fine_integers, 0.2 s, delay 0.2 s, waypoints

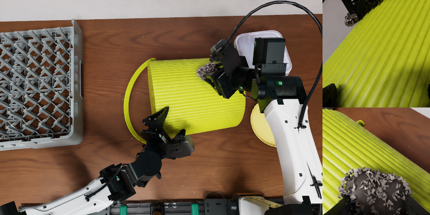R 375 -165 255, 50 53 -68, 69 -73 -6, 44. L 248 -56 210, 81 -53 -24, -53 -50 -69, 90. Camera 66 -15 885, 32 -1 -95, -3 -100 0
37527,-16548,25505,-24317,-9293,-10128,4357,24803,-5648,21045,-18451,15036,-18549,9034

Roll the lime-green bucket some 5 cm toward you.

36186,-10868,25547,-23863,-10023,-9795,3686,24770,-5891,20999,-18462,15150,-18442,9060
